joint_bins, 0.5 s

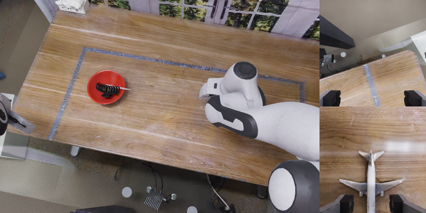R joints -15 31 22 -120 -22 149 -112, 578 -170 87, 3 1 -100, 0 100 1, 41. L joints 26 -10 16 -148 4 139 -76, 325 537 220, 0 -1 -100, 34 94 -1, 74. Camera 166 11 1022, 35 7 -94, 19 -98 0

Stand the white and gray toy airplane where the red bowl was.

128 127 128 128 130 127 127 135 128 128 128 128 128 128 128 243
